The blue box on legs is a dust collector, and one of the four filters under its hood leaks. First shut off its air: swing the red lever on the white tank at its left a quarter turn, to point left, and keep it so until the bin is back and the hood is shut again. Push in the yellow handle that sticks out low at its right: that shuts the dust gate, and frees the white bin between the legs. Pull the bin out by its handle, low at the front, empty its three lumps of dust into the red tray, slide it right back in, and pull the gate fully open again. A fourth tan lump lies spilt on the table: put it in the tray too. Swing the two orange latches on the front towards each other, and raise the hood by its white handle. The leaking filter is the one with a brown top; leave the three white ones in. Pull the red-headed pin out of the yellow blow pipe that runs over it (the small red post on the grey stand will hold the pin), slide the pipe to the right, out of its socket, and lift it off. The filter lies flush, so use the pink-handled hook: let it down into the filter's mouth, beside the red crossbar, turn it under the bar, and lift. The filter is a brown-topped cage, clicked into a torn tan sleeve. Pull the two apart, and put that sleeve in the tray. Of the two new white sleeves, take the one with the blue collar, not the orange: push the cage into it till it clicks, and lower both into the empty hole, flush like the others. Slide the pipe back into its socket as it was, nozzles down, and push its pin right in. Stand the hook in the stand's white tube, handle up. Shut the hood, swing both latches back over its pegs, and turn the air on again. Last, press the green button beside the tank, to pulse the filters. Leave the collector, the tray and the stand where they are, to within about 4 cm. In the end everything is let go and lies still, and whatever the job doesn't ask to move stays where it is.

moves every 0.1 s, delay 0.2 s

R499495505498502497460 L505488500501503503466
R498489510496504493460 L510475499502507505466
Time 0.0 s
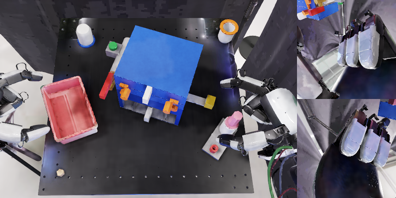C567 R545646307402512516488525404094 L446647312595520523479486597094

R498492512494506489460 L513471500504511509476
R500499512493507487477 L513476502506514513490
R499505510491508487489 L514482501505516514500
R497506509490508488500 L515484501505516514500
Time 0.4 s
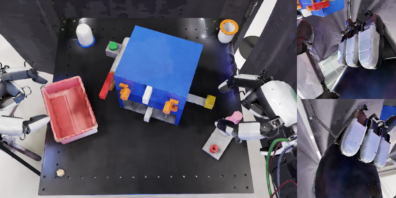C567 R544645311405526520485521403052 L450641312595528514491482598064

R495506509490508489500 L516486501505516513500
R494507509490508490500 L516486501506515513500
R492507509490508490500 L518491501505515513500
R492507510490508491500 L520495500505515513500
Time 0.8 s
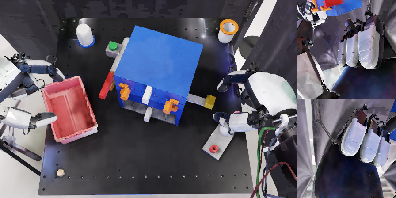C567 R544649314416548525479513403046 L458636311590543495517477596063

R490508510490509492500 L520499501506515514500
R492508511490510491500 L520502501506516514500
R492509510490510491500 L521506501506516514500
R493509509491510490500 L520508503507516514500
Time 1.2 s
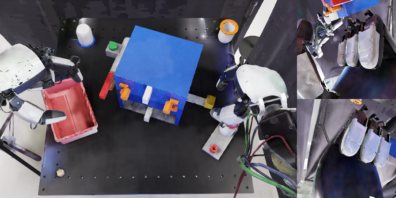C567 R544653318430567525471506404046 L465635311579558479540477589063

R494517507493507493500 L520509502507516514500
R494524506496504497500 L519510502508516514500
R498528504498502498500 L517516502507514512500
R501527502 L514522501505512510500
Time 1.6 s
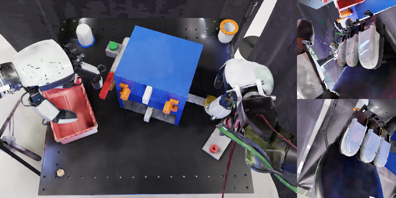C567 R543658321442577524462500408045 L473637310562571468561481577063

R501516501 L504523501502507505500
R501507501 L495522501501503501500
R501500502 L481514505
R502499502 L471506509498498500500
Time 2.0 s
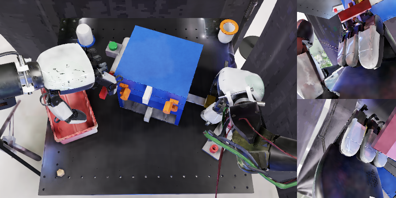C567 R542666321443579523461499408045 L477645311550579466573482566063

R502499502 L472501519
R502499502 L475500525
R502499502 L484501530
L492502533
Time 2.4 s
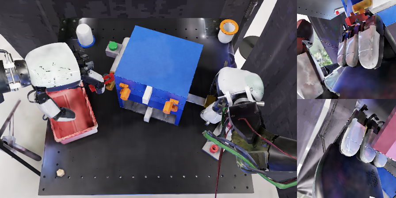C567 R542666321443579523461499408045 L469646314552577463573483567063

L496497519
L496494507502498501500
L496482499503497501500
L497471493502497500500
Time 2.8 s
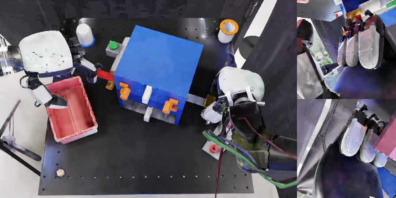C567 R543666321443579524461499408045 L466647320550578461574485565062

L499473489510501501500
L501485484518504504500
L505492479519506505500
L506495476517506504500
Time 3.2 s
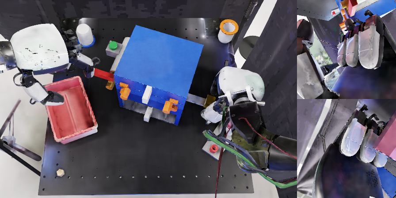C567 R543666321443579524461499408045 L466639318547584472575478562062

L508498478517505504500
L510502479516505504500
L514508482516505504500
L517511484516506503500
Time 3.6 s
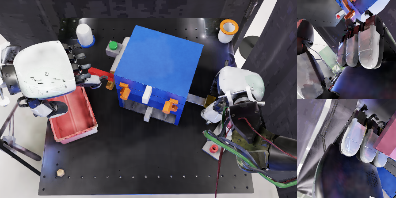C567 R543666321443579524461499408045 L470637312541591490581468549062

L518514486514506503500
L518515488514507503500
L518516490515507503500
L520517490515507503500
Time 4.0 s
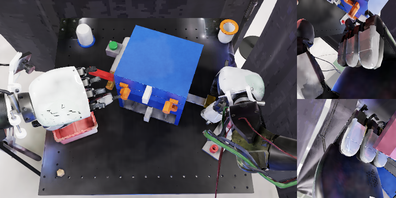C567 R543666321443579524461499408045 L475641308535593512587463533062

L520518491514507503500
L520519491514507503500
L519520494515507504500
L518520495515507504500
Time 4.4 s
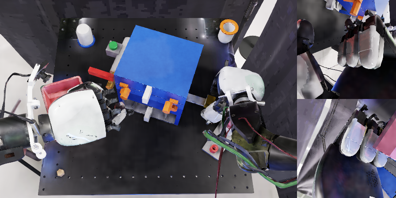C567 R543666321443579524461499408045 L481646308532589533591462515062

L518520495515507503500
L519520495515507503500
L518521496515507504500
L518521496516507504500
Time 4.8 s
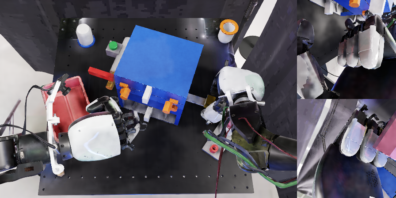C567 R543666321443579524461499408045 L487652307531580551594466496062

L518521496516507503500
L518521496516507503500
L513514496509505502500
L512513496507504502500
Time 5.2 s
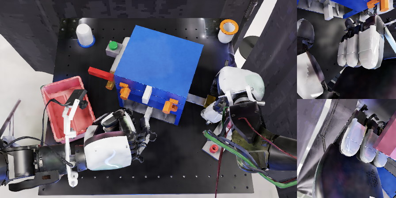C567 R543666321443579524461499408045 L493659307532567567595475480062

L511511498510504503500
L509513499510504503500
L507510498505503502500
L506508498504503501500
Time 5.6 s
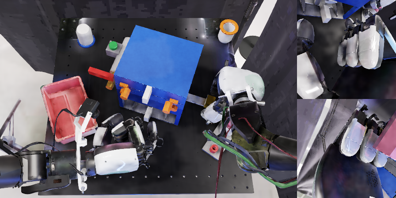C567 R543666321443579524461499408045 L497663306534557575594481472062

L505506499506503501500
L505507499507503502500
L506508498506502502500
L506508498506502502500
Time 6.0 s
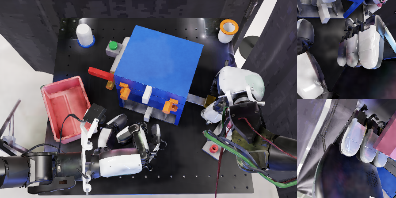C567 R543666321443579524461499408045 L499665307536552578593485467062

L505507498505502501500
L503505499
L501503499
hold
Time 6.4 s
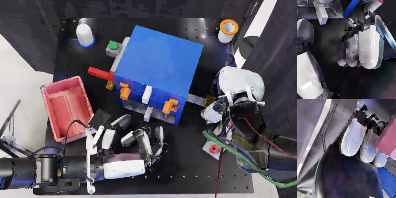C567 R543666321443579524461499408045 L501667306537546581593489464062

hold
hold
R500500500500499500460 L499500500500501501476
R500500500500499500460 L499500500500501501476
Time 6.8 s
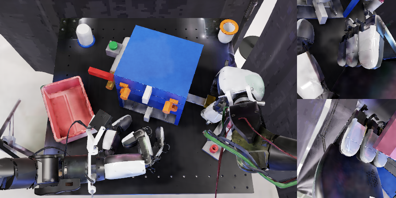C567 R543666321443579524461499408045 L502668306537546581593489464062

R500500500500500500469 L499500501500500501482
R499501500500500500480 L499500501500500500494
R499501500500500500480
R500500500500500500480
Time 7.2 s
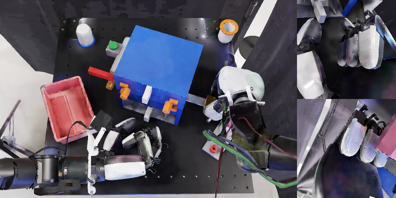C567 R543666321443579524461500408024 L502668306538546580592490463039

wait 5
R492500503
R484499506
R478500507
R476500508
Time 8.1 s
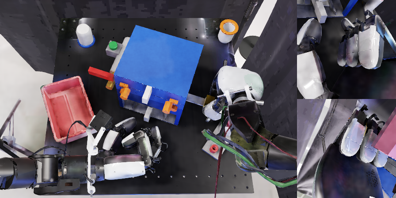C567 R540666322443579524461499408024 L502668306537546580592490463039

R481500506 L503504507
R486500504 L506507513
R491500503 L506507512
R493500502 L508505508
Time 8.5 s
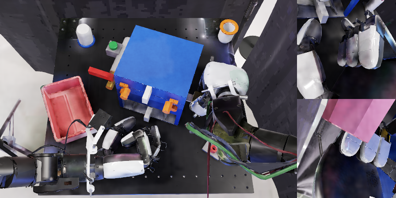C567 R535666324443579524461499408024 L501669307537547580592490463039

R494500502 L507505507
R494500502 L506505507
R493500503 L506503505
R495500502 L506502504
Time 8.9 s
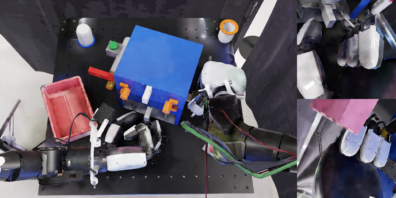C567 R534666324445580524460500408024 L502672311536547581593491463039

R497500501 L506502505
R498500500 L505502506
R498500500 L505502505
R498500500 L504501502
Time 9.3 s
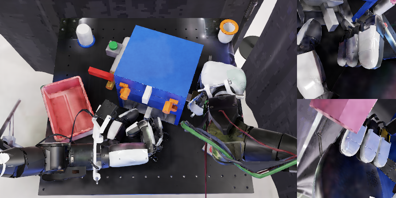C567 R534666324445580524460500408024 L503673314536547581593491463039

R498500500 L504500500
R498500500 L503500499
R498500500 L503500499
R498499500 L503500499
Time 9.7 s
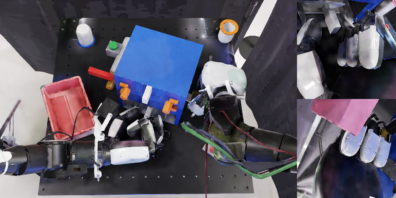C567 R534666324444579524460500408024 L504674315536547581593491463039

R498500500 L503499499
R498500500 L502499499
R498500500
R498500500
R498500500
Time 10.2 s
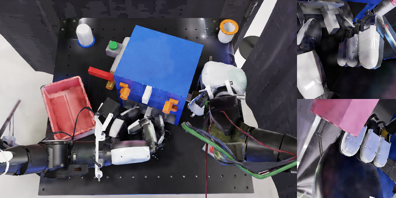C567 R534666324444579524460500408024 L504673315537546581592491463038

R498499500 L501500499500500500463
R498500500 L501500500500499500463
L500500500500499500477
L500501500500500500492
R498500500 L500501500500500500492
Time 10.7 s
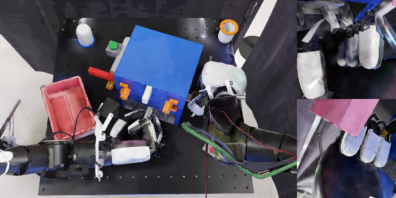C567 R534666324444579524460500408024 L504673315537546581593491463011

R498500500 L500500500500500500492
R498500500
hold
hold
hold
R498499500
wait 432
L497501498
L495501496
L493501489
L493499481
L490499473
L487498469
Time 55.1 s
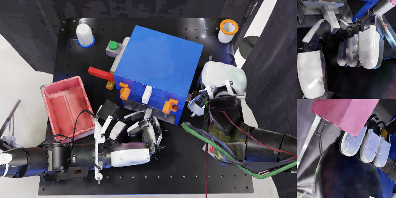C567 R534666324444579524460500408023 L504673313536546581593490464011

L486498465
L485498463
L486492464498499500493
L486487466
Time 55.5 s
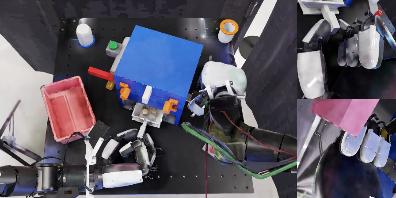C567 R534666324444579524460500408023 L499673301536546581593491464011

L489472475496494501493
L491460484494489502493
L480453490489491502493
L467453493485495503493
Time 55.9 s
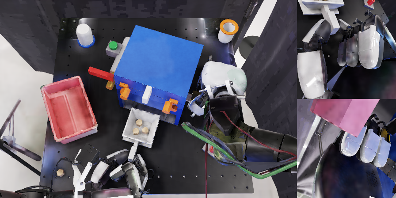C567 R534666324444579524460500408023 L495668289531551581595491469011

L455453500487498505493
L452452504490498506493
L447453511491498506493
L445454517490499506493
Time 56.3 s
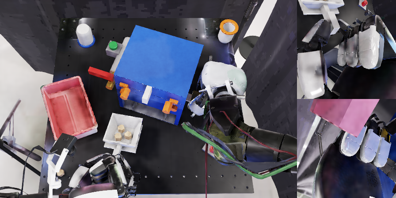C567 R534666324444579524460500408023 L485654284525572565597486479011

L450466527494499507493
L457477535498499507493
L463486534495499505493
L479490522
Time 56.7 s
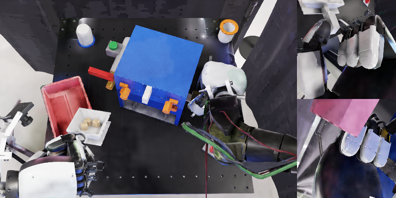C567 R534666324444579524460500408023 L468642288519585549598487484011

L484494525498501502493
L483499528491500502493
L484498534493501502493
L490496530492495501493
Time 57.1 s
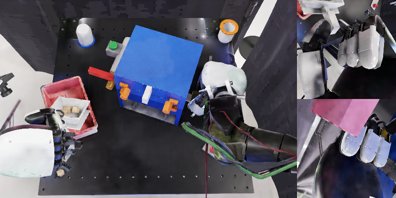C567 R534666324444579524460500408023 L459640296515591538598489486011

L499496520488491500493
L505494516487490500493
L506493516488490500493
L506492517488489500493
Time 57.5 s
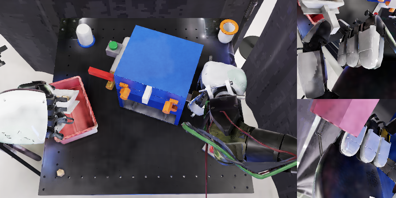C567 R534666324444579524460500408023 L454639305510597522599490498011

L505493517488489500493
L505494516488489500493
L505495515487489500493
L504496517486489497493
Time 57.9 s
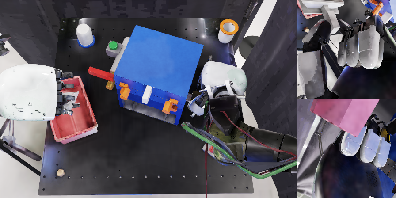C567 R534666324444579524460500408023 L456638309508600502598491517011

L504496519487489495493
L501499519486489495493
L500500518486489495493
L499501518485488494493
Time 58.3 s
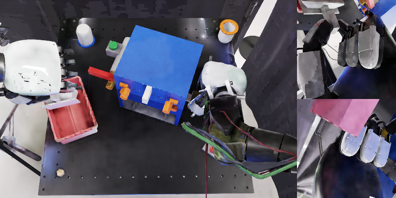C567 R534666324444579524460500408023 L457637314513598484594493534011

L499502517485488494493
L497503517485488495493
L496503517485488495493
L495502516486488493493
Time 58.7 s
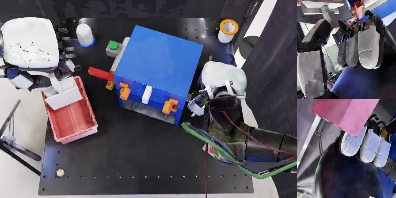C567 R534666324444579524460500408023 L456636321525591468586494551011

L493502515487488491493
L492503513488488490493
L491503511490490492493
L493502508491492494493
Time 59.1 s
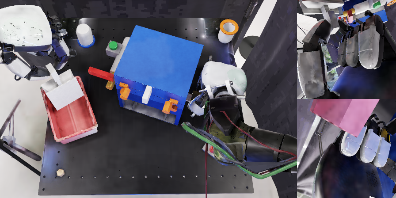C567 R534666324444579524460500408023 L454637327543579456574497567011

L497501505495496496493
L497501504496496496493
L497501504494495496493
L494501505493494495493
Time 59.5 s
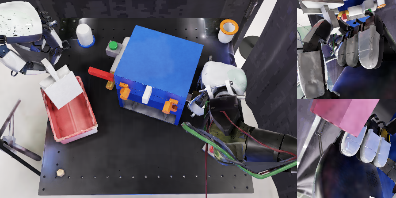C567 R534666324444579524460500408023 L452637330551573454569498572011

L494502506494494495493
L496501504495496496493
L498501502497498499493
hold
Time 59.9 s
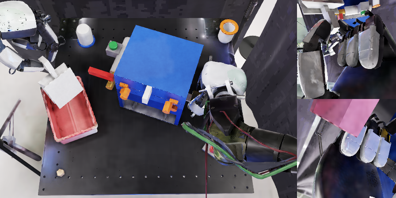C567 R534666324444579524460500408023 L450638331558566452564500577011

hold
hold
hold
L504497495506504503493
